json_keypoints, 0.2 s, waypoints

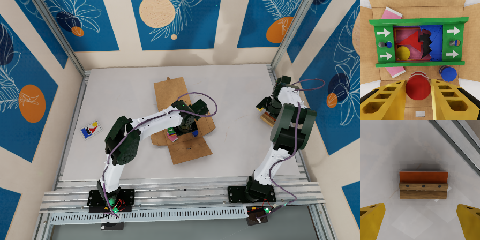R 364 -452 59, 12 -12 -99, -75 -66 -1, 93. L 285 -18 82, 27 4 -96, 25 -97 3, 29. Camera -170 -9 956, 50 1 -86, -2 -100 -2
{"right": {"points": [349.5, -437.0, 177.6, 405.7, -414.5, 59.7, 321.4, -489.2, 59.0]}, "left": {"points": [253.0, -23.1, 197.5, 291.2, -42.1, 82.7, 278.9, 5.5, 81.2]}}

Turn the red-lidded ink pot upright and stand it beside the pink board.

{"right": {"points": [349.3, -438.7, 176.9, 405.8, -416.1, 59.1, 320.9, -490.7, 58.2]}, "left": {"points": [251.4, -20.8, 197.4, 286.9, -31.6, 81.6, 277.3, 5.3, 81.5]}}
